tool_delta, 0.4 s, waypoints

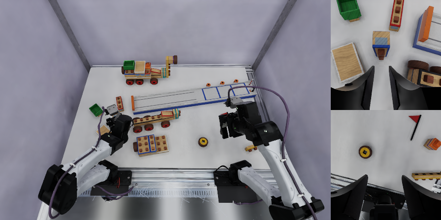R 273 762 348, -14 82 56, 96 -2 27, 66. L -266 871 435, -36 51 79, 90 -4 44, 27. Camera 960, -2 86 51, 100 2 0

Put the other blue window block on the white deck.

R500500500500500500501 L485499537501500501499
